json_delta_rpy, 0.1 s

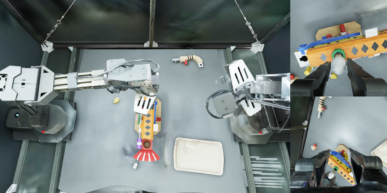R 57 -212 318, 35 26 -90, -80 -43 -43, 35. L 38 15 215, -2 -2 -100, -96 27 1, 25. Camera -146 29 828, 32 1 -95, 1 -100 0

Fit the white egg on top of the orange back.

{"right": {"position": {"x": -7.1, "y": -6.1, "z": 1.6}, "rotation": {"roll": 0.8, "pitch": 3.3, "yaw": -2.5}, "grip": 0.60}, "left": {"position": {"x": 0.3, "y": 0.3, "z": 0.0}, "rotation": {"roll": -0.2, "pitch": -0.1, "yaw": 0.0}, "grip": 0.00}}
